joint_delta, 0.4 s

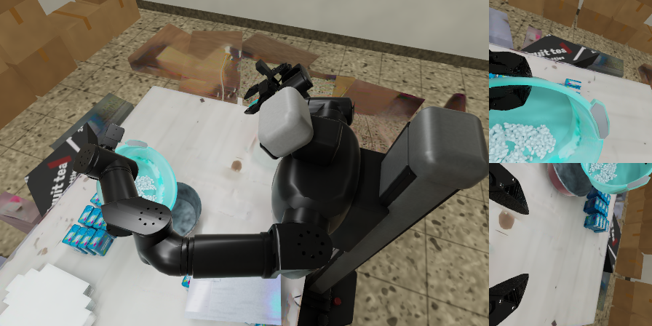R joints 11 -23 -43 -138 24 69 87, 363 -451 330, 70 26 -67, 34 -94 0, 92. L joints -103 23 -108 -66 48 33 -28, 721 68 377, 55 -33 -77, -83 -20 -51, 8. Camera 51 429 1182, 19 -55 -81, -94 -33 0

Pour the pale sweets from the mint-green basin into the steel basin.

L499501498503496498503492
